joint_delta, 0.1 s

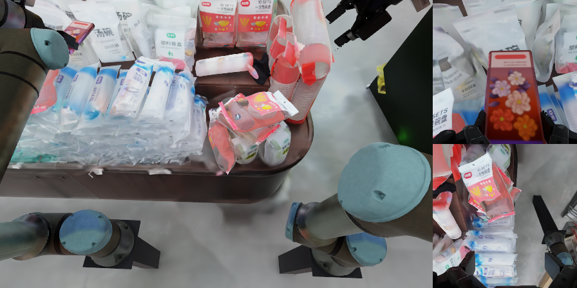R joints 71 -95 63 -45 -57 -112, 411 -233 683, 0 57 -82, -100 0 0, 87. L joints 92 -107 103 -121 -98 -168, 498 500 554, 56 -12 -82, -21 -98 0, 67. Camera -120 27 1046, 50 1 -86, 4 -100 1

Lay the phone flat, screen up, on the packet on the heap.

R500500500500500500501 L614460547484521464459
